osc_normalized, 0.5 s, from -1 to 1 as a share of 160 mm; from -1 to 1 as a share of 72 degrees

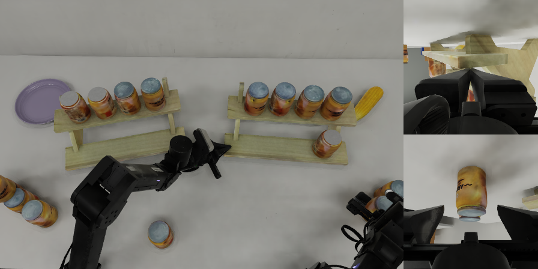R 176 -484 93, 48 -50 -73, 71 70 -1, 87. L 388 -81 52, 42 -87 -26, 90 43 1, 0. Camera -10 -17 892, 47 2 -88, 2 -100 -1

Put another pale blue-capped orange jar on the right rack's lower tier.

[0.124, -0.124, -0.194, 0.000, 0.000, 0.000, -0.91, 0.000, 0.000, 0.000, 0.000, 0.000, 0.000, 1.00]
